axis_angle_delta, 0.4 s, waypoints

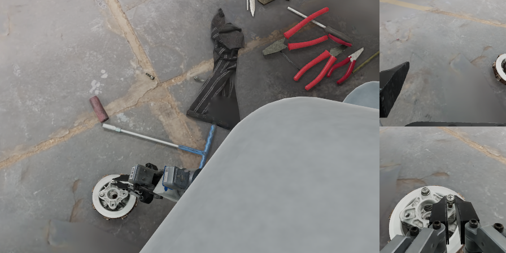R 374 -45 67, 76 40 -52, 47 -88 0, 10. L 295 202 237, 80 -14 -58, -16 -99 1, 101. Camera 88 28 1203, 19 -25 -95, -80 -61 0

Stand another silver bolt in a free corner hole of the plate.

right position: 0.0 0.2 -0.9; rotation: 0.88 0.32 -0.34 0.2; gripper: 0.0
